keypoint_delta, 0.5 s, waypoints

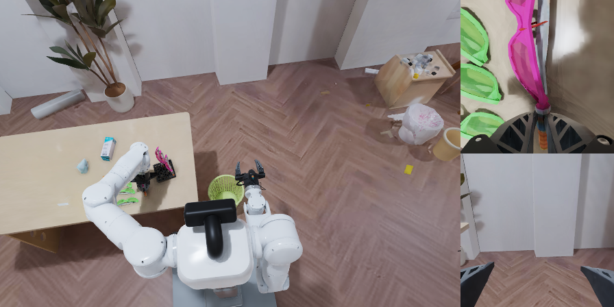R 65 1250 681, -13 13 98, 99 4 12, 85. L -465 1301 564, -17 96 -23, 90 25 35, 10. Camera 1326, -2 86 51, 100 2 0

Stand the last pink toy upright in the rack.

L502482447501500587515510602
